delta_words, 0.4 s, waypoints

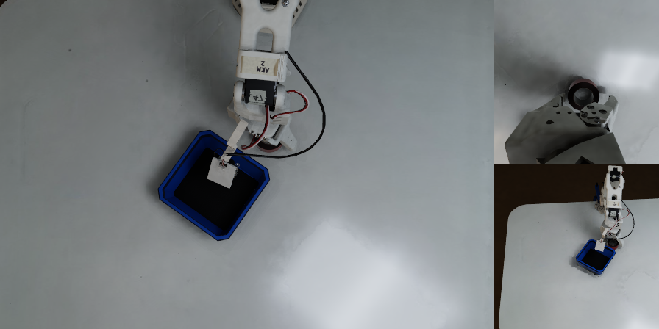R 4 668 166, -2 100 1, 87 2 -49, 57. Camera 688, -3 98 18, 100 3 0

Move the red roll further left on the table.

R right 2 down 6 away 1 tipaway 1 close 52
